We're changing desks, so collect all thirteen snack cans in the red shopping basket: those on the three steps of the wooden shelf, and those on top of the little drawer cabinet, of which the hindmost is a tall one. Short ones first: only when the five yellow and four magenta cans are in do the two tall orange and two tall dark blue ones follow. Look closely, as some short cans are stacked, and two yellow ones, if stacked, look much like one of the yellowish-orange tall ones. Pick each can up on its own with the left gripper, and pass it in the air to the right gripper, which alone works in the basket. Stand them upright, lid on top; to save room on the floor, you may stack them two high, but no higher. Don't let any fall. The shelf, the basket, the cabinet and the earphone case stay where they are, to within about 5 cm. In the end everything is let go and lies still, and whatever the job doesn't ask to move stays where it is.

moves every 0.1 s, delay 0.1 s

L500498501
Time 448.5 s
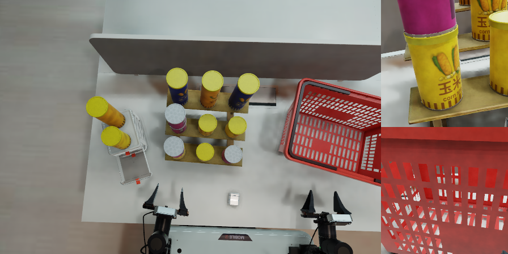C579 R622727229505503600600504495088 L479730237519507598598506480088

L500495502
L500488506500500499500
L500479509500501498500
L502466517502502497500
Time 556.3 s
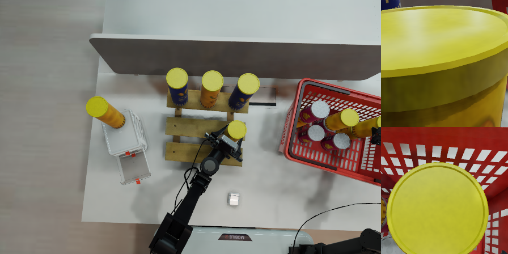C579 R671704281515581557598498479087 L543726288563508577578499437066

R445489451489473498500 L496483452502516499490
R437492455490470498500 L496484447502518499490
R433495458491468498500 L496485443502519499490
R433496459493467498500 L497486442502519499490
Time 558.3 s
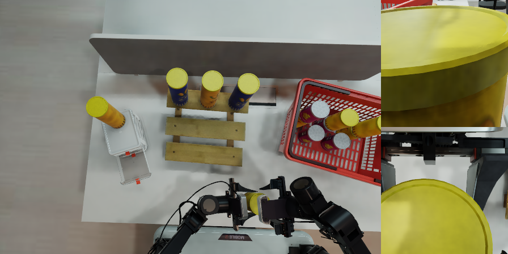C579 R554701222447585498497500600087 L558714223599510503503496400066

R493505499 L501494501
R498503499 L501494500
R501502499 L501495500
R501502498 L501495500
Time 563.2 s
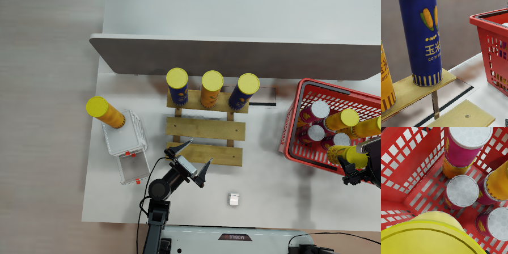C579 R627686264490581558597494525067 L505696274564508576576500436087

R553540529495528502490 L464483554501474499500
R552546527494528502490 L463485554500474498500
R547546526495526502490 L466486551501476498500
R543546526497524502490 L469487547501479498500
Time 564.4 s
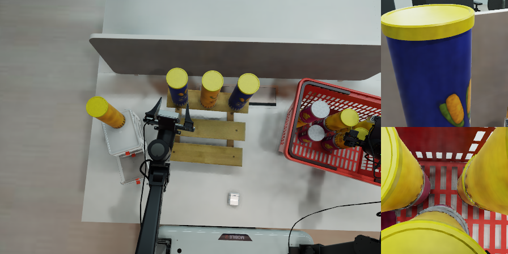C579 R656722281513588546596501471067 L486690309521507597598501478087

R504495501 L499495500
R504495501 L499495500
R503496500 L499496500
R502496500 L499497500
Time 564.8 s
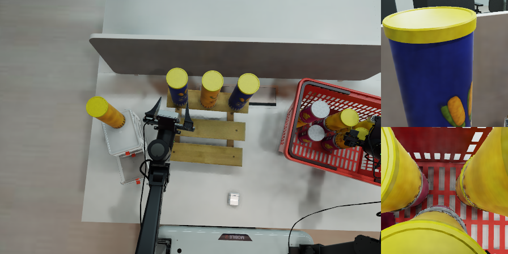C579 R656721281514588546595500470067 L486689309521506598598500479087

R501497500 L500498500
hold
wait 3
R500504500
R500508500
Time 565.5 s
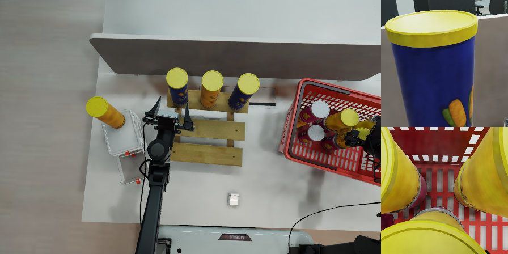C579 R657721281515587547595500470067 L486689309521506598598500479087

R500510500
R500511500
R500506500
R500502500
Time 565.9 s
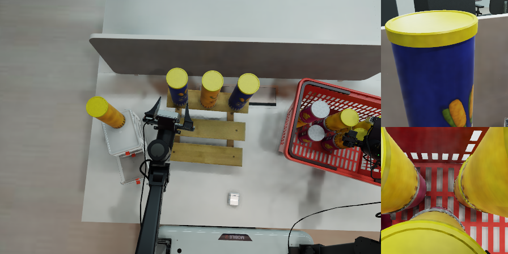C579 R657724281515587547595500470067 L486689309521506598598500479087

hold
R500502500
R500502499
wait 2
R499501500499500500522 L501501505
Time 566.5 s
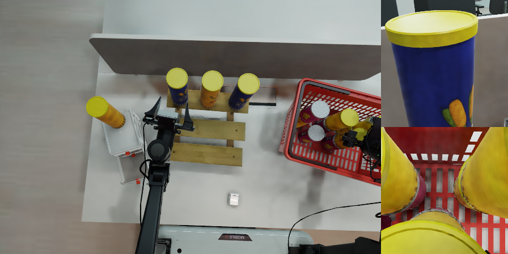C579 R657724281515587547595500470067 L486689309521506598598500479087

R499501500499500500522 L502501509
R500501499499500500518 L505505521
R499502499 L507510530
R499502499 L507512533
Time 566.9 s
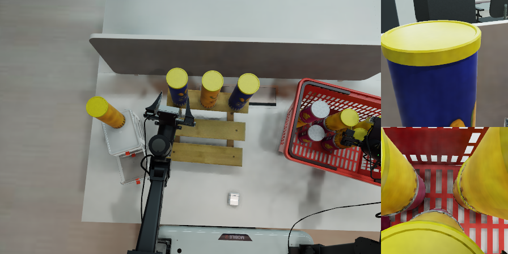C579 R657723281515587547595500470087 L487688315521505598598500479087

R499502500 L506511531
L504509523
L503509516
L502507508
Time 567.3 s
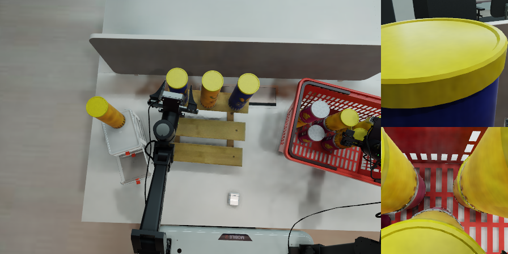C579 R657724281515587547595500470087 L490691326521504598598500479087

L501506503
L501505501
L500505501
L500505501
L500505501
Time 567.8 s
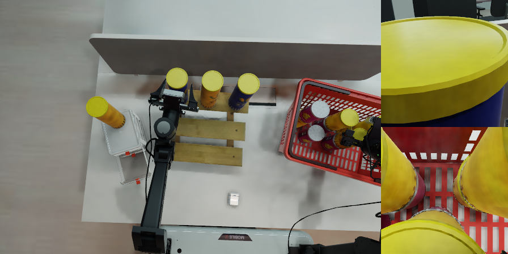C579 R657724281515587546595500470087 L490691326521505598598500479087

L500503501
hold
hold
hold
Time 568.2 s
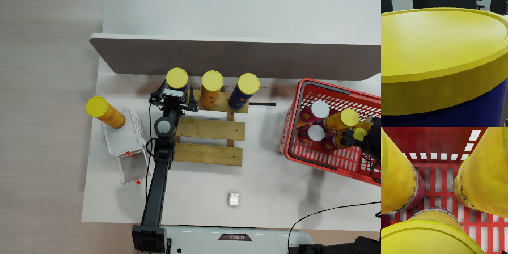C579 R657724281515587546595500470087 L490692326521506598598500479087

hold
R500496499 L500500500500500500460
R500492497 L500500500500500500460
R498484492500498500500 L500500500500500500460
R496478487500497500500 L500500500500500500460
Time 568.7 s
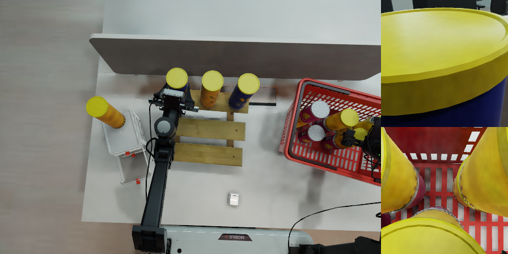C579 R657722280515588546595500470087 L490692326521506598598500479067

R491471478500494500500 L500495498500500500460
R488469472500491501500 L500491497500500500460
R478469464499485501500 L504487489500503500490
R471469459498480501500 L508482481500505500490
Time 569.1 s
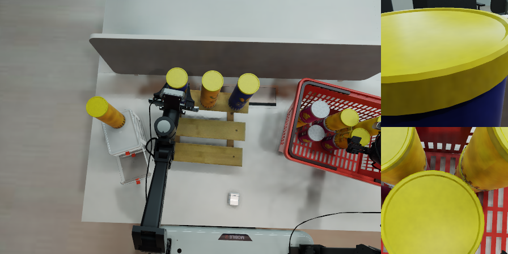C579 R653710271511588547598500479087 L490692326521508598598500479067

R459471459498474501500 L516479464501511500490
R450475462498470502500 L524478452502516500490
R445479465499467502500 L531482439503521500490
R445483466500467501500 L535486432503524500490
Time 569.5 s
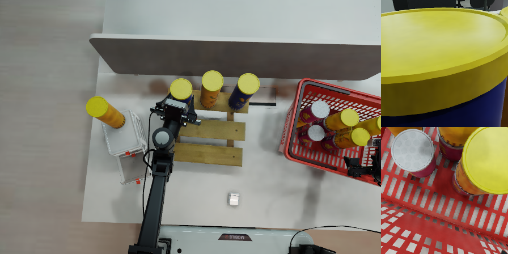C579 R636700257493588547599501512087 L496688309536510593593498464067

R446487468501467501500 L537491428502526501490
R446490469501467502500 L537494427502526501490
R447492470501467503500 L536499428502525502490
R446493471502467503500 L536502428502525502490
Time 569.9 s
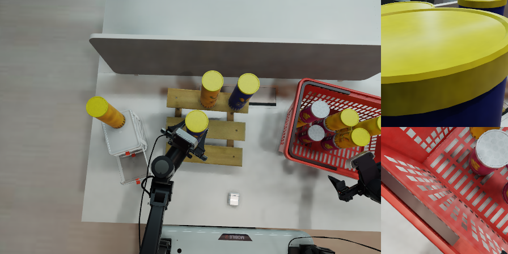C579 R617694246474587542586501550087 L509687282563511577578497437067

R446494471503467504500 L536505428502526503490
R447494472503467504500 L536506428502527503490
R448494472503467505500 L536509428502527504490
R448494472503468506500 L536512428502527505490
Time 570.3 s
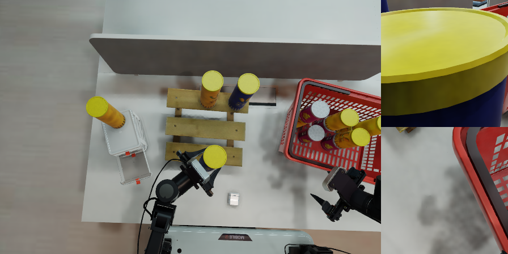C579 R599692237459585532563501577087 L521690258582513556557499418067

R446494473503468507500 L537515430501527507490
R445495473502468508500 L538517433500527508490
R442496477502469508500 L539520446498525510490
R439496480501471509500 L541522458497524512490
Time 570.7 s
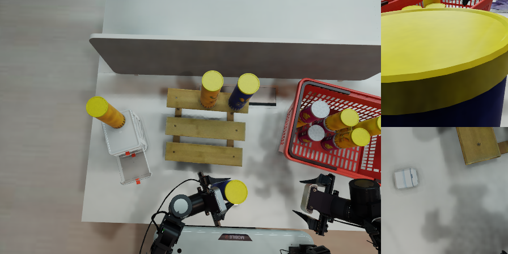C579 R577690227442580513523501597087 L537697230595523522523500403067

R444499485501477508500 L539519474497518511490
R450502489500483507500 L536517485499513509490
R459504493500491505500 L526510494501506505490
R463506495499495503500 L518505497501503501490
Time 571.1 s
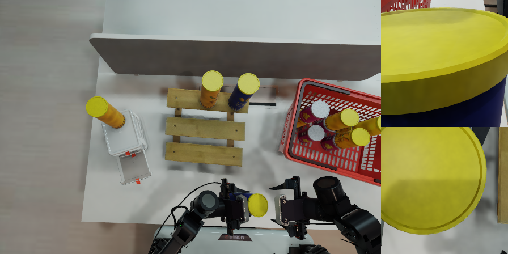C579 R560691223436577500501500600087 L550704223593536504506497400067

R474505497 L509498500
R484506500 L505494501502501498490
R493503500 L502493500502501498490
R496501500 L502494499502501498490
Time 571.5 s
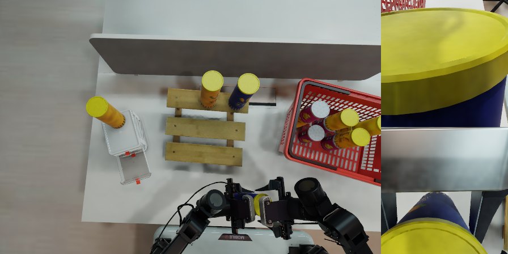C579 R551693222435576498498501600087 L553706223592538503505498400067

R498501500 L502495499502501498490
L502495499502501498490
L501496499
L500497499
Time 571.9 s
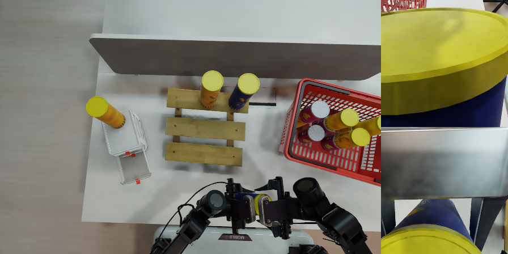C579 R550693223435576498498501600087 L553706223593537504505499400067

L500498499
L500498499
hold
hold
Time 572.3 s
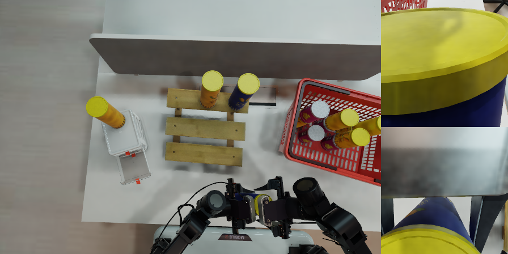C579 R550693223435576498498501600087 L553705223593537504504499400067

hold
hold
hold
R500500499500500501460
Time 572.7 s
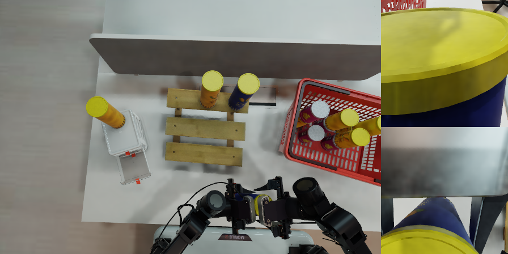C579 R550693223434575498498501600087 L553705223593536503504499400067

R500500500500500501460
R500499500501500500460
R501498500501501500460
R501498500501501500460
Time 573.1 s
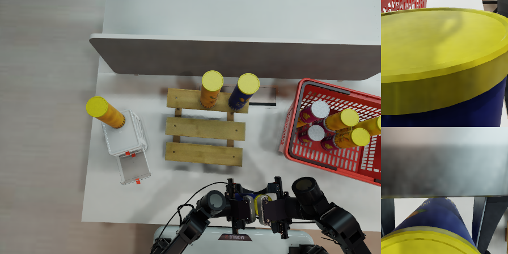C579 R550694222434575497497502600067 L553705223593536503504499400067

R501498501501500500460
hold
hold
hold
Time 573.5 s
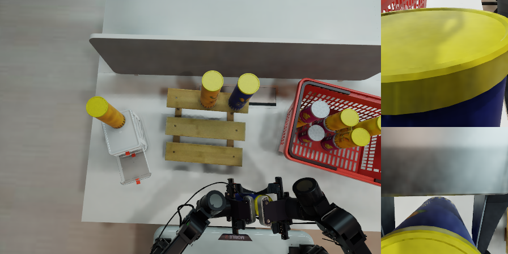C579 R550694222434575497498502600067 L553704223593536503504499400067

hold
hold
hold
hold
hold
L500502499
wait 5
L500501500499501500522
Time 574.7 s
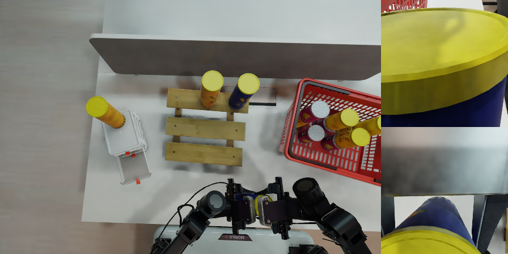C579 R550693222434575497498501600067 L553704223593536504504500400067

L500501500499501500522
L500501500499500500518
L500501502
L500500502
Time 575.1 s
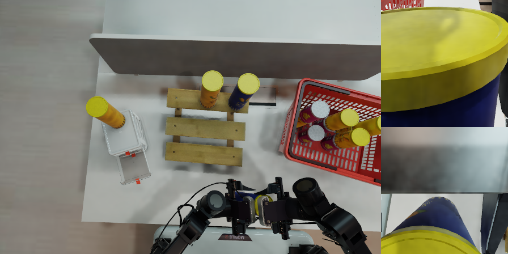C579 R550694222435576497497501600067 L553705222593536502503498400087

L500500502
L500500502
L500500502
hold
R504497500 L497499501
R508494500 L493498500
